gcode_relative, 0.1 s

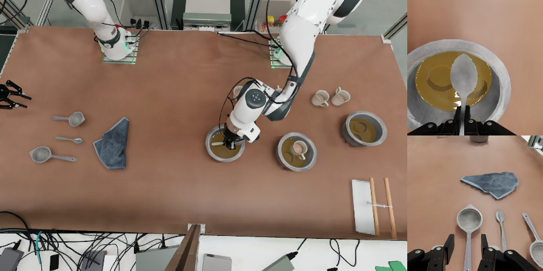R 448 -809 190, 11 76 -64, 99 -11 3, 41. L 602 119 127, 13 -16 -98, 98 14 11, 9. Camera 881 24 1037, -32 -1 -95, -3 100 0

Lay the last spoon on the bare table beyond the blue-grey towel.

T1 G91 G1 X0.0 Y0.0 Z0.0 A0.0 B0.0 C0.0 S41.5
T2 G91 G1 X0.4 Y-0.1 Z0.2 A0.0 B0.0 C0.0 S0.2
